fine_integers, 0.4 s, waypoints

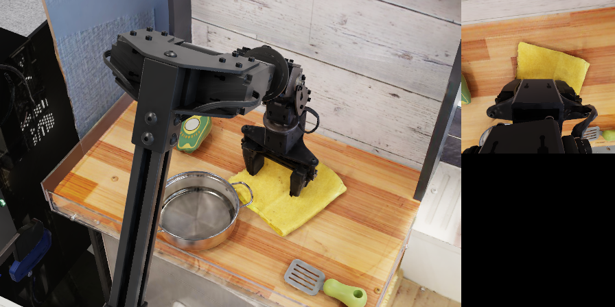R 353 26 17, 1 0 -100, -9 -100 0, 50. Camera -162 -193 684, 58 32 -75, 48 -88 0
35288,2551,1701,-31363,1478,-233,5010

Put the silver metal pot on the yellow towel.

30734,7057,6772,-31275,911,-778,2768
